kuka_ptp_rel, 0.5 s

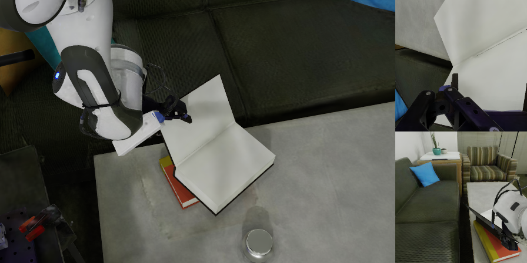R joints 33 52 1 -114 -124 146 74, 508 280 202, 66 -11 -74, -73 16 -67, 69. Camera 315 -312 1093, 21 52 -83, 92 -38 0

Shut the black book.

PTP_REL {A1 -6.38, A2 8.57, A3 1.22, A4 10.26, A5 21.32, A6 1.81, A7 -9.05}
GRIP(20.5)
